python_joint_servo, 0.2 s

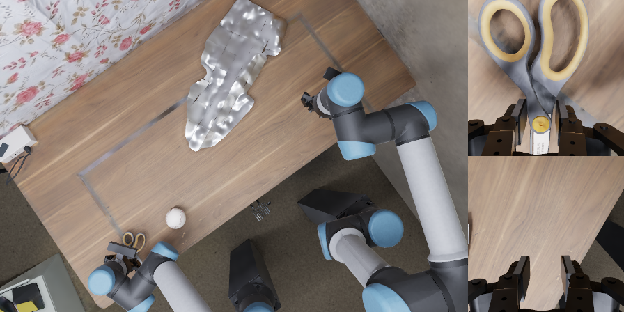R joints -202 -102 106 -95 -90 42, 426 -275 313, 1 0 -100, -90 -44 -1, 28. L joints -162 -76 124 -138 -90 70, 401 520 44, 0 -1 -100, -79 -61 0, 24. Camera 412 47 1429, 5 -4 -100, -59 -81 0
right.servo_j([-3.524, -1.778, 1.857, -1.655, -1.567, 0.734])
right.gripper.move(0.028)
left.servo_j([-2.827, -1.323, 2.166, -2.413, -1.576, 1.225])
left.gripper.move(0.024)

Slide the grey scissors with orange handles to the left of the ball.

left.servo_j([-2.828, -1.312, 2.173, -2.430, -1.576, 1.223])
left.gripper.move(0.000)
